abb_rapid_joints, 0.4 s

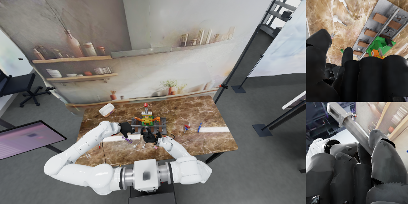R joints -89 -56 52 -106 155 38 -5, 371 10 307, 90 30 32, 38 -90 -22, 11, tips 16 -133 202, 20 -152 184, -24 -127 100, -12 -128 91, 9 -120 81. L joints 14 -15 -11 -126 13 -19 -36, 337 141 277, -31 -8 -95, 75 -64 -19, 34, tips -28 123 204, -16 159 196, -28 125 101, -16 123 93, 2 118 87. Camera -116 -40 1262, 62 -4 -79, -9 -100 -2
T_ROB_R: MoveAbsJ [-89.1,-56.3,51.6,-105.9,154.9,38.4,-5.2], vmax, fine, tool0;
T_ROB_R: g_MoveTo 10.6;
T_ROB_R: Set_thumb [16.4,-132.5,202.1];
T_ROB_R: Set_index [19.6,-151.6,184.4];
T_ROB_R: Set_middle [-24.2,-126.8,99.8];
T_ROB_R: Set_ring [-12.4,-128.4,91.3];
T_ROB_R: Set_little [8.7,-119.9,81.5];
T_ROB_L: MoveAbsJ [14.4,-14.9,-11.4,-126.1,12.8,-18.9,-36.5], vmax, fine, tool0;
T_ROB_L: g_MoveTo 33.8;
T_ROB_L: Set_thumb [-27.7,122.5,203.8];
T_ROB_L: Set_index [-15.7,159.5,196.1];
T_ROB_L: Set_middle [-28.3,125.2,100.5];
T_ROB_L: Set_ring [-16.3,122.7,92.8];
T_ROB_L: Set_little [2.3,117.8,86.5];

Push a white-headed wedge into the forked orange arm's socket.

T_ROB_R: g_MoveTo 0.0;
T_ROB_R: Set_thumb [16.2,-133.1,202.0];
T_ROB_R: Set_index [19.6,-151.7,184.5];
T_ROB_L: MoveAbsJ [21.1,-10.2,-6.5,-131.6,39.4,-22.1,-21.4], vmax, fine, tool0;
T_ROB_L: g_MoveTo 36.1;
T_ROB_L: Set_thumb [-27.2,123.0,203.6];
T_ROB_L: Set_index [-15.3,158.8,195.8];
